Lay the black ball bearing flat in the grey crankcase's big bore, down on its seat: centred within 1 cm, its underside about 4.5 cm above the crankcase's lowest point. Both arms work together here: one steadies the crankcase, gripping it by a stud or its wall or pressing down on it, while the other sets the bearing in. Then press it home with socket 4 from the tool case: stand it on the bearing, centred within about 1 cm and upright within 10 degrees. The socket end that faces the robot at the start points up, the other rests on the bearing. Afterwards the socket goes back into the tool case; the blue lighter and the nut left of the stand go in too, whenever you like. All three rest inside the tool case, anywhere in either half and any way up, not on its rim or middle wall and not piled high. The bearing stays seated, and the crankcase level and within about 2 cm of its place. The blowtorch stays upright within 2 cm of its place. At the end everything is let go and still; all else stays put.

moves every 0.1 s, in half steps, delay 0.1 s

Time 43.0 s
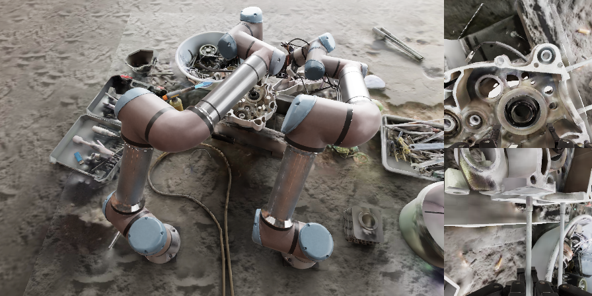C561 R554711471437574523430433525008 L535695433516598487565500576051

hold
L494500506502502499500
L474494522504508495500
L441482545510514489500
L403468570515522483500
L365454593522530479500
L333444606530536476500
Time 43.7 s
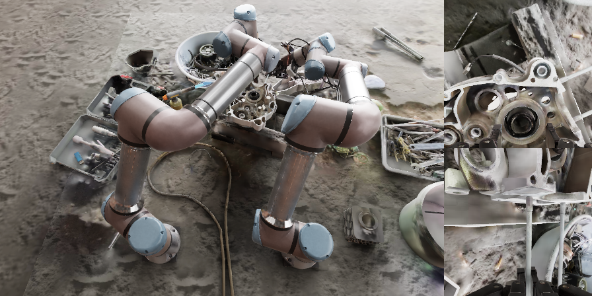C561 R554711471437574523430433525008 L529694437519598489569495572051

L308436613535542477500
L294432612539544479500
L292430602541542483500
L302434588541540486500
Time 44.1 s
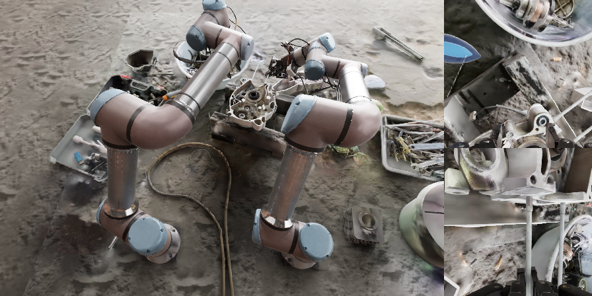C561 R554711471437574523430433525008 L508687450527596498579479558051

L327442572537534490500
L366456551529526493500
L411470532519516497500
L447482518511508498500
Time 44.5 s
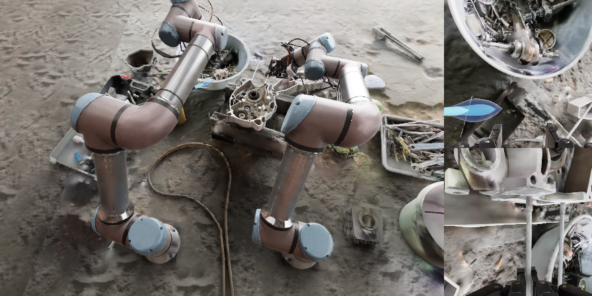C561 R554711471437574523430433525008 L487680460532594508585468542051

L472490509506504498500
L486496504
L494498502
L496498501
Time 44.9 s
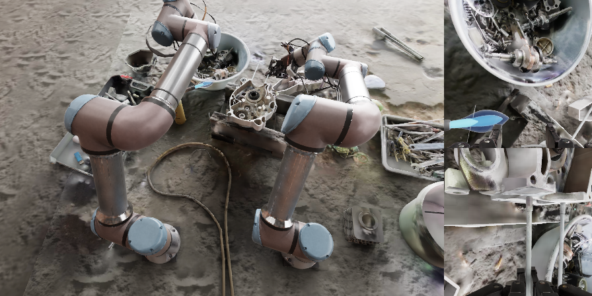C561 R554711471437574523430433525008 L482678461533594511586466538051

hold
L492504503
L479518511504504499500
L456540521509508499500
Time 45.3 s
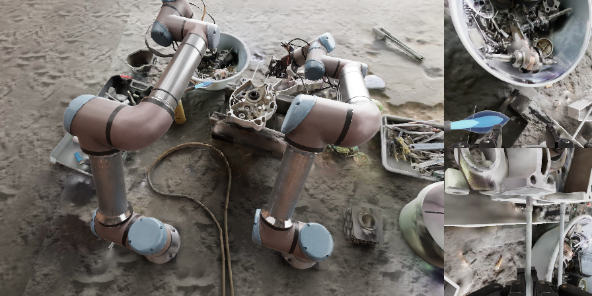C561 R554711471437574523430433525008 L482678461533594511586465538051

L426564534516514499500
L394592543523520499500
L362616544532526501500
L331636541537530502500
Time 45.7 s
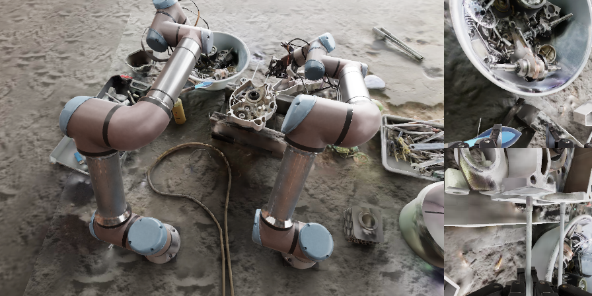C561 R554711471437574523430433525008 L474684465534593515587463531051

L305652531544534505500
L285662514547536510500
L329626504537528509500
L321628485539528513500
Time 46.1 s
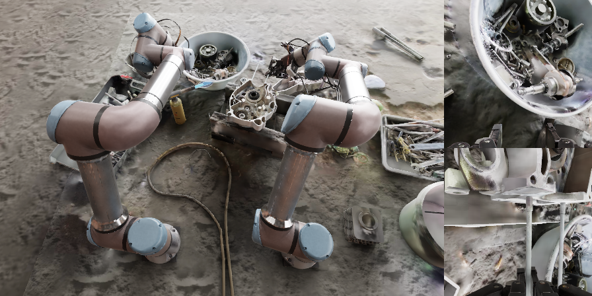C561 R554711471437574523430433525008 L452701469536590526591460512051

L315628468540530514500
L299636447545532518500
L290636426549534523500
L339606435536526519500
